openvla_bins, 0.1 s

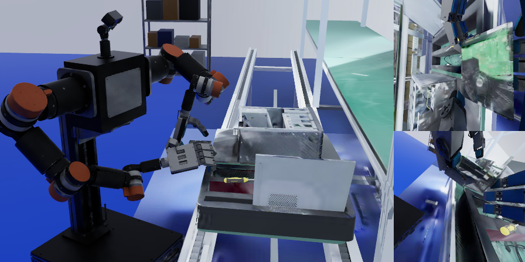R -18 110 1911, 9 33 94, -94 -29 20, 80, tips -100 -47 146, -134 -161 144, -92 -157 141, -64 -172 138. L 29 49 2000, 93 37 3, -36 91 -20, 55, tips -102 61 138, -106 127 140, -80 143 139, -53 160 135. Base. Head 26 43. Camera 935, 0 -94 -34

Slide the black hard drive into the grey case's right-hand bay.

128 128 129 128 128 128 140 128 128 128 128 128 128 128 128 128 128 128 128 128 128 129 129 128 128 94 128 128 128 128 128 128 128 128 128 128 128 128 128 128 128 128 128
